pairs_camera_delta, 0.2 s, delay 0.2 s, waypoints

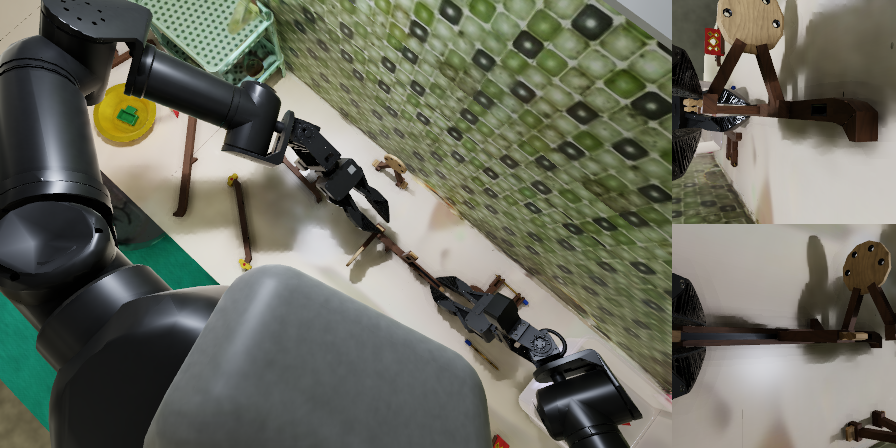R 235 142 826, -53 -35 77, 67 -73 12, 16. L 96 0 760, 65 65 39, 66 -74 12, 23. Camera 851, 0 -15 -99

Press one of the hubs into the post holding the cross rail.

R: position x=-1 y=+0 z=+0 rotation rx=+0.0 ry=-0.1 rz=+0.0 grip=-16 | L: position x=-3 y=-1 z=-6 rotation rx=-0.2 ry=+0.0 rz=+0.3 grip=+2
